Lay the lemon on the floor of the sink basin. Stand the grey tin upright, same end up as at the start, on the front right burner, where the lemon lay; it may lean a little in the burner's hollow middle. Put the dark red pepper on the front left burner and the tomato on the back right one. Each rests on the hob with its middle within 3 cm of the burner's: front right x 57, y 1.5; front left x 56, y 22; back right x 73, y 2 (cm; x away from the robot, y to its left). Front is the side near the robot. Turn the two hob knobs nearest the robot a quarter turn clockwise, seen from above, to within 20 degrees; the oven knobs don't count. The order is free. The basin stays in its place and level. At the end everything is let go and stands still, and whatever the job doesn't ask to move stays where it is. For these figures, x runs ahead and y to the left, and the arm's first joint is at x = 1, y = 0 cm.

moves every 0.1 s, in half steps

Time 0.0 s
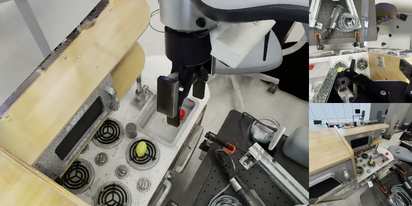C560 R519615311503593462444471423087e616551272

R494524506502506501500
R488550514505514503500
R485570519507518504500
R486566517510518503500
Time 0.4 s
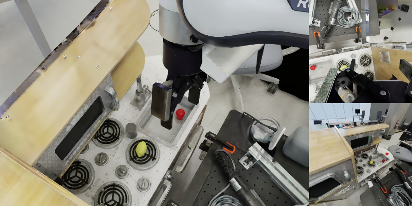C560 R516625314499594465437472428087e617551272

R485562515510518503494
R484566516508518502494
R486568517508518502493
R485566519508518502500
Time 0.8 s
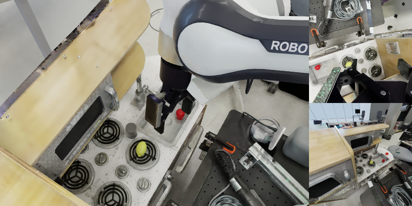C560 R513639317493596472428476435079e616551271

R483564518508518502495
R483566518509518500500
R482566520509518500494
R483566518509518500500
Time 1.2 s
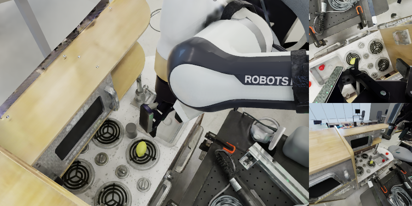C560 R510653321489597478420479444073e612550273

R485566519509520500493
R485566519509520500500
R484566521509518500495
R484566521510518499500
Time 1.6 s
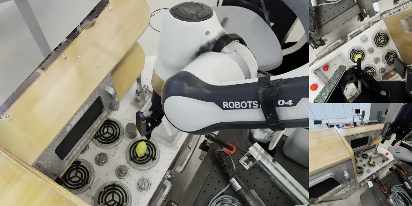C560 R507667325487598486412482455067e607551276

R484566521510518499500
R483566518510518499500
R486566522508518498500
R486566522508518498500
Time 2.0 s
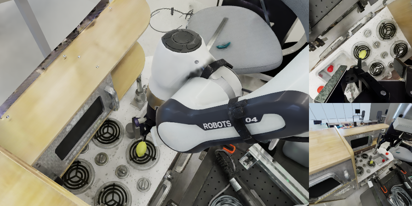C560 R504681329487599493407485467066e598552281

R482564520508520498500
R483564518508520498500
R485564519508518498500
R483566523508518498500
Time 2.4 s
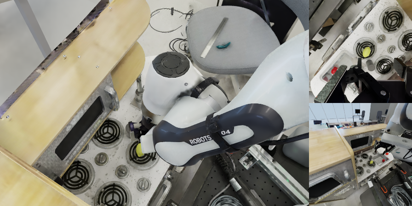C560 R501694333488599500403489480066e588556288

R481566522509518496500
R481566522509518496500
R482564520509520496500
R484564521509520496500
